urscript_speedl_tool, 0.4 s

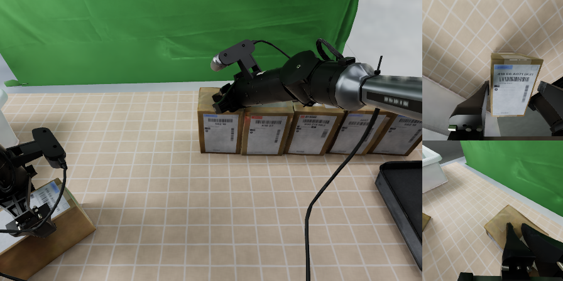R 17 365 456, -55 60 58, 73 1 69, 22. L -310 409 216, 2 100 -1, 68 -2 -74, 99. Camera 519, -2 75 67, 100 2 0

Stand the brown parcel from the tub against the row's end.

speedl(in_tool([0.000, 0.000, 0.000, 0.00, 0.00, 0.00]), a=5) # right
rq_move(200) # right
speedl(in_tool([0.010, -0.001, 0.093, 0.00, -0.51, 0.00]), a=5) # left
rq_move(0) # left
